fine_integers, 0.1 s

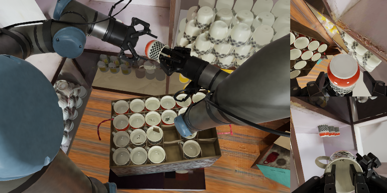R 542 41 175, 51 85 -11, -84 52 15, 31. L 551 75 184, 10 -80 -59, 72 -35 60, 79. Camera 74 -1 756, 44 11 -89, 12 -99 -6
54203,4067,17466,-7502,15882,8799,3131,55096,7452,18375,20226,9327,-3351,7896

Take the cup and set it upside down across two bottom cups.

54197,4063,17531,-7500,15888,8812,7164,55263,5347,16910,20233,9311,-3397,7518
